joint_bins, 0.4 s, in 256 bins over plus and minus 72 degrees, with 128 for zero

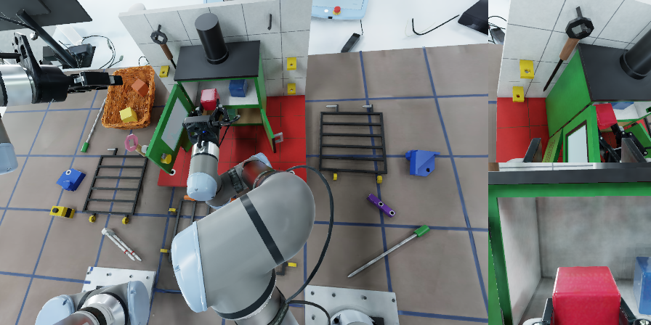R joints 123 -46 101 -227 -117 4, 638 60 222, 98 10 -16, 10 -99 1, 50. L joints -75 -77 -107 -53 57 9, 555 238 438, 58 -40 -71, -16 -91 38, 68. Camera 160 -198 895, 37 18 -91, 7 -98 -16

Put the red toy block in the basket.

126 102 149 143 150 149 28 130 108 154 67 116 136 180
